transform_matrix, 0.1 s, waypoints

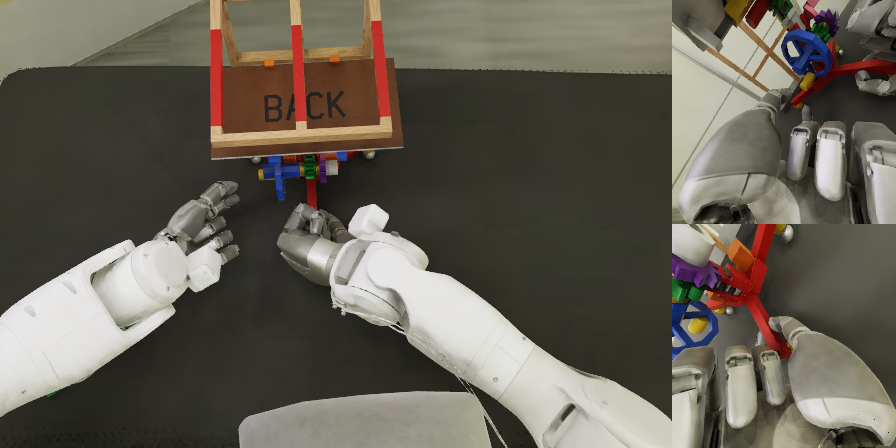R 512 79 40, 86 7 -50, 9 -100 2, 12, tips -45 -81 193, -43 -98 193, -28 -73 100, -8 -77 94, 10 -85 84. L 520 191 103, 71 -70 -8, -6 5 -100, 29, tips -50 73 194, -48 111 192, -28 77 99, -7 79 94, 11 85 83. Camera 170 35 1015, 32 1 -95, 2 -100 0
right matrix: 0.501 0.091 0.861 0.512 0.060 -0.996 0.071 0.079 0.863 0.016 -0.504 0.040; gripper: 0.012; thumb: -0.045 -0.081 0.193; index: -0.043 -0.098 0.193; middle: -0.028 -0.073 0.100; ring: -0.008 -0.077 0.094; little: 0.010 -0.085 0.084
left matrix: -0.700 -0.056 0.712 0.520 -0.714 0.053 -0.698 0.191 0.001 -0.997 -0.077 0.103; gripper: 0.029; thumb: -0.050 0.073 0.194; index: -0.048 0.111 0.192; middle: -0.028 0.077 0.099; ring: -0.007 0.079 0.094; little: 0.011 0.085 0.083

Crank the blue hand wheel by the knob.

right matrix: 0.503 0.091 0.860 0.516 0.057 -0.996 0.072 0.081 0.863 0.013 -0.506 0.040; gripper: 0.000; thumb: -0.045 -0.080 0.193; index: -0.043 -0.099 0.194; middle: -0.028 -0.073 0.099
left matrix: -0.677 -0.105 0.728 0.524 -0.734 0.029 -0.679 0.191 0.050 -0.994 -0.096 0.099; gripper: 0.031; thumb: -0.049 0.074 0.194; index: -0.048 0.110 0.192
